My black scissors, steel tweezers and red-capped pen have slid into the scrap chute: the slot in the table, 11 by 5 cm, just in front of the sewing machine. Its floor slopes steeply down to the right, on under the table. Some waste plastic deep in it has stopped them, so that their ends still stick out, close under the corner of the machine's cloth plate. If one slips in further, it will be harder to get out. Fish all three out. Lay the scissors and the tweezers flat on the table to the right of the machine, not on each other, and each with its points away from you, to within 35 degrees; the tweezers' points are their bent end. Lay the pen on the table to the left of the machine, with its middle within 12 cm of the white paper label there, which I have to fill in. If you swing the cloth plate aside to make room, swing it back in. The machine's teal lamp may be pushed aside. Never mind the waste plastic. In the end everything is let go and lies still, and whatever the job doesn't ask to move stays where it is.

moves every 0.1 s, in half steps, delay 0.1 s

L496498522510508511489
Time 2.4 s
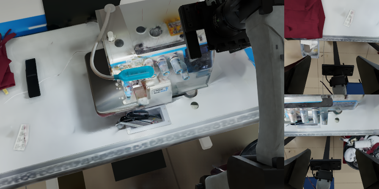C562 R536618341488589545597500525087 L392617300487589543595499531087

L495498544519514522489
L503500559525524531493
L512492565531532539500
L522486566534536544500
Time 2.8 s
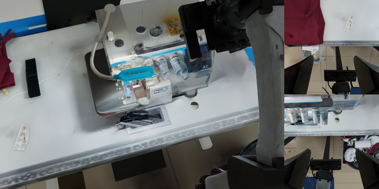C562 R536618341488589545597500525087 L393621305486587547597503523077

L526488565536538545500
L533494563534538544500
L535498563534538544500
L538496562536538545500
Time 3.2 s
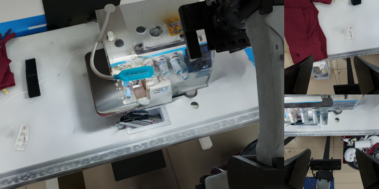C562 R536618341488589545597500525087 L400626313484579560598518503077

L542494561536538543500
L542490559538538543500
L545488557541538542500
L548488554541536542500
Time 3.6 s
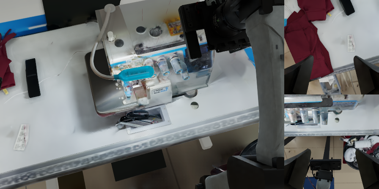C562 R536618341488589545597500525087 L409632319486570570592535484077

L550486553541536540500
L553482551541536540500
L554482547542534538500
L557480542544534538500
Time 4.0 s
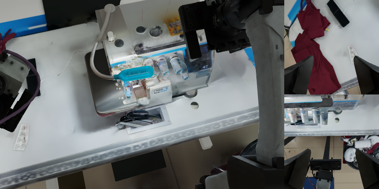C562 R536618341488589545597500525087 L420640325493558581578554468077

L558480538544534536500
L561484535542534536500
L563488535541534534500
L542474530535522524500
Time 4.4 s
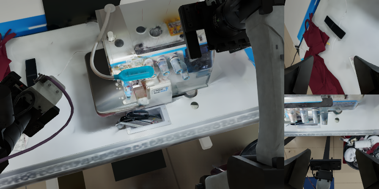C562 R536618341488589545597500525087 L431647328502549587560569460077

L545474526535522524500
L550480522537524526500
L567498513537530531500
L570504508537532532500
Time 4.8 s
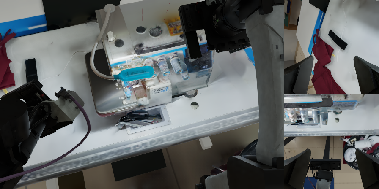C562 R536618341488589545597500525087 L438648329509540591547579461077

L571494506539532533500
L569484504542532530500
L570480500544532530500
L570482494544532530500
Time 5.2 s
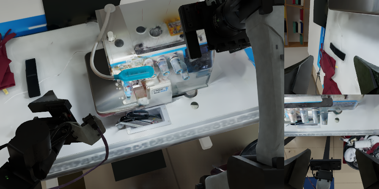C562 R536618341488589545597500525087 L449655327521533592525589462077

L570482487544532528500
L569480483545532526500
L570486479541534523500
L573490474538534522500
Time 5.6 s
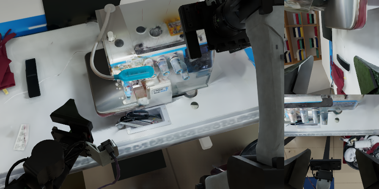C562 R536618341488589545597500525087 L459661324533527591503596471077

L571498496526528513500
L572506517517524507500
L559498528512516501500
L551492551511510497500
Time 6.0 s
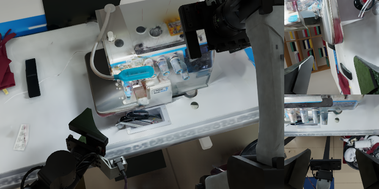C562 R536618341488589545597500525087 L467669322540528587488596474077

L542490567510504494500
R497500497 L534498573507502496460
R496502493500498500500 L525504569505498497460
R495506495506492491460 L517492546507500496460
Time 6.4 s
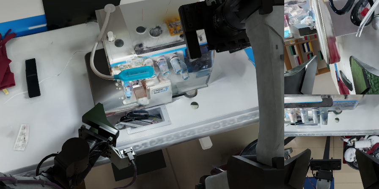C562 R536618341488589545597500525087 L472673330541529586487596474050

R493508496513486483460 L516486527507502496462
R484510483519476476460 L509492513505502497469
R480504474524470473483 L506506508498502499485
R477506463524466473490 L501506502498502501485
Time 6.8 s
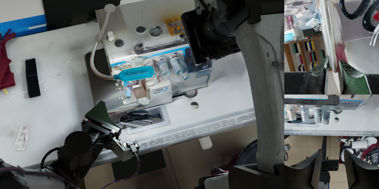C562 R533622339490589545594494533037 L474671334541525588489597478016

R475510462524466473500 L499506498498502501485
R476518465522466473500 L503504488498520499490
R478522467521466475500 L507502481500536500490
R479522472523468475500 L490502475500552500490
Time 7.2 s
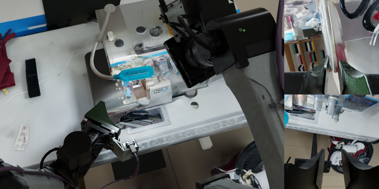C562 R527626331492586550585480549032 L473671333543524587489597478016

R480522474523468475500 L481502470499562502490
R481520478523468477500 L466500479499564502490
R484520483522470479500 L460498487499560502490
R490514491519478484500 L470496490499550502490
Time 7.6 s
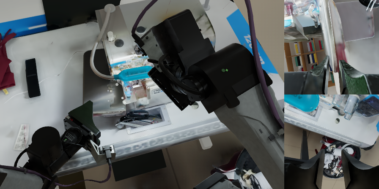C562 R522632324491584554571468563032 L464671333559524577486597481016

R489512493519478484500 L466508495496540501490
R487514494521478485500 L460518502492534500490
R486516492518476486500 L455524505487528501490
R485518494518476486500 L445526514488522499490
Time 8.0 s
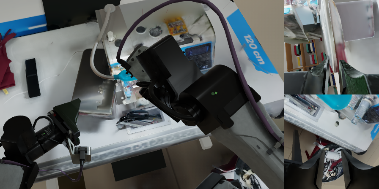C562 R518637321490582557559459569032 L456671335571524566483597484016

R482516497520476487500 L436528524486518498490
R482516499520476487500 L435530528484512498490
R479516503520476487500 L427528541484504498490
R476514506520476487500 L418530553482496499490
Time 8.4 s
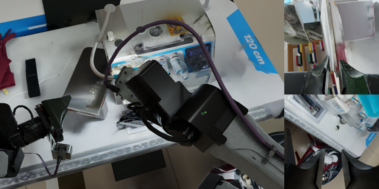C562 R515642319487580559546452574032 L449671337580522555482597487016

R476514506520476489500 L411530563482490499490
R473518507518476486500 L405522578486480505490
R470522511518476486500 L402512590492470508490
R466524512519474484500 L402504596497464512490
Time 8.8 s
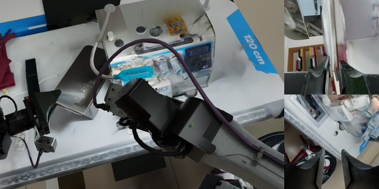C562 R510646318485577562533445577032 L441671342584520550485598488015

R476516512516482488500 L421506580497466512490
R469522517516478486500 L450504557494472509490
R458526518521474483500 L474504537492478508490
R447538519522466479500 L476508529490472508531
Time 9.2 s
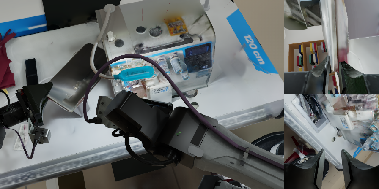C562 R506651319482575564521440577032 L435671348582520554484598489015

R440542523525462476500 L474512522485464509531
R435538528526462480500 L455508507483456508526
R428536529525462482500 L449492480488458507500
R445530529521472485500 L448476463490460508500
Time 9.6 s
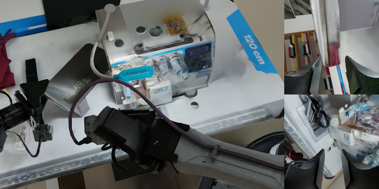C562 R496662321479573565495433574032 L430674348570529565482596477045

R466524528516484488500 L451470458492464506500
R483516526513492491500 L453474459490468506500
R492512523510496492500 L460486463487472503500
R498508516507498496500 L472498474487480501500
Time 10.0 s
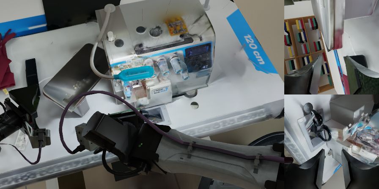C562 R492666323478572566487431571032 L425670343560532574481595474045

R504510516505500495500 L481496478492488498500
R510512515503502495500 L486492482496492499500
R512516516502502492500 L490484483501494498500
R513518514502502492500 L492476483
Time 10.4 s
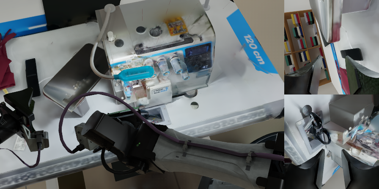C562 R491668325478571567486430570032 L423669340555534576482594471045

R510516511502502494500 L493476486502496499500
R510516509500502494500 L491476485502496499500
R510516511500502494500 L493478486502496499500
R510512509 L495486486
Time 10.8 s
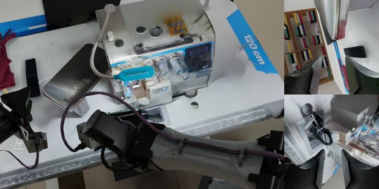C562 R492670326480572567486431571032 L422666338555533577482595473045

R507510506 L496492491
R505506503 L496494493
R505506503 L495494495
R505506503 L495494495
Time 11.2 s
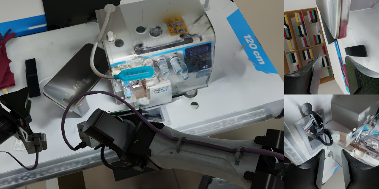C562 R493670326481572567486431571032 L422665338554532578482595474045

R505506503 L495494495
R506506502 L495496495
R504504501 L497498495
L499502498
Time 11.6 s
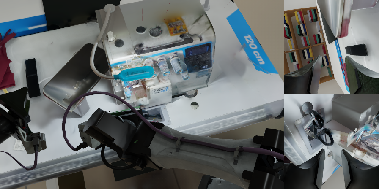C562 R493671327482572567485431571032 L422664337554532578482595474045

hold
hold
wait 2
R491502510503498503500
R482504522507494504500
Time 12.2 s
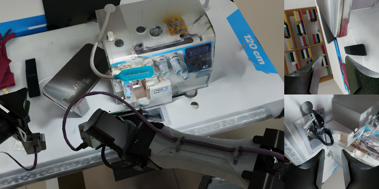C562 R493671327482572567484431571032 L422665337554532578483595473045

R483512525507494504500
R484516523506496502500
R485516519
R485514517499498502500
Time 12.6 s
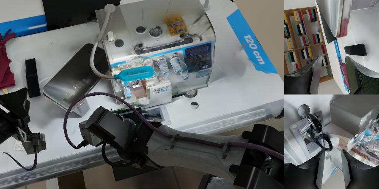C562 R492674330482571568483429569032 L422665337554532578483595473045

R494516513498500501500
R500518508496500499500
R499512504496498499467
R496508499498498501467
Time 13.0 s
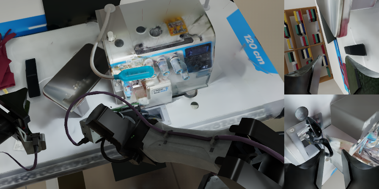C562 R493677332484571568483430569017 L422665337554532578483595473045

R494502498499498502483
R497504497498498501486
R497504497498498501486
R497504497498498501486
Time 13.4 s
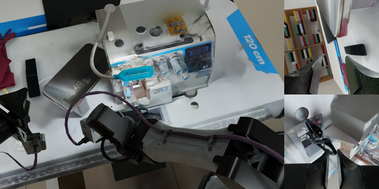C562 R492677333483571568483430569015 L422665337554532578483595473045

R497502497
R497504497
R484488498501496504490
R473472499504494509490
R479464492503498505490
R487456486502502501490
R480438482504504499490
R475420483508506502490
R473400491515510504490
R479388494523514506490
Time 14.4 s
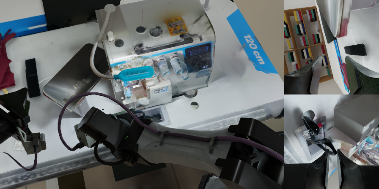C562 R489674329483574565479432571015 L422665337554532578483595473045

R492374492532516502490
R503362488539518500490
R524360486545518493490
R545362485551518489490
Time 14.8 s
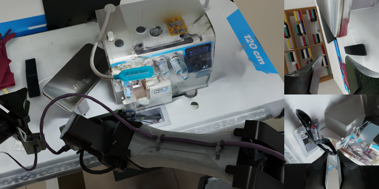C562 R483664325482569570481428566015 L422665337554532578483595473045

R546386489542516490490
R536406495533514494490
R528420503528512497490
R521426506525510500490
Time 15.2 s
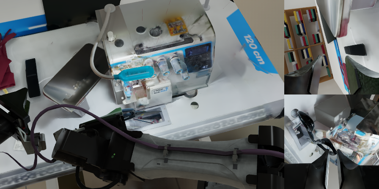C562 R483655321482561577481421558015 L422665337554532578483595473045

R517428505522508502490
R514428504522506504490
R512428503520506503490
R513430506520506503490
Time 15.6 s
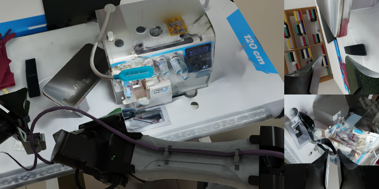C562 R483654320482560578480420557015 L422665337554532578483595473045

R511432507519506505490
R510434509519506507490
R510436509519506507490
R508436508519506507490
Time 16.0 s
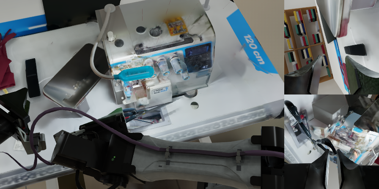C562 R484653320483560578479420557015 L422665337554532578483595473045

R508438508517506507490
R508444508517506505490
R509458506514506502490
R509480504509506498490
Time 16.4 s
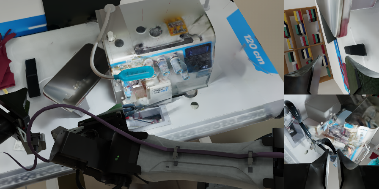C562 R484647320481555581483417553015 L422665337554532578483595473045

R507494504505504495490
R503500503
hold
R498504499
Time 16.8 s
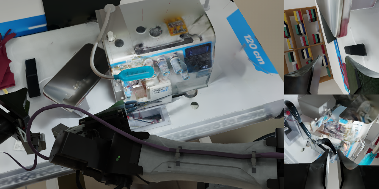C562 R485645321484552584483415550015 L422665337554532578483595473045

R496506499
R496506499
R498506499
R498506499
R498506499
R498506499
R498504499
hold
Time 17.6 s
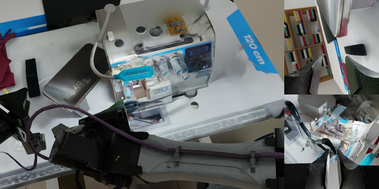C562 R485645321484553584482415550015 L422665337554532578483595473045

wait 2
R527508499496508501490
R558516499493516502490
R579520498492522500490
R600512495491524504490
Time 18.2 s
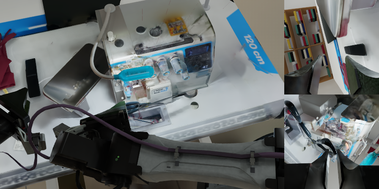C562 R487646321486553583485416551015 L422665337554532578483595473045

R616506493490528506490
R620500490489528510490
R600504489490522506490
R598506489490524508490
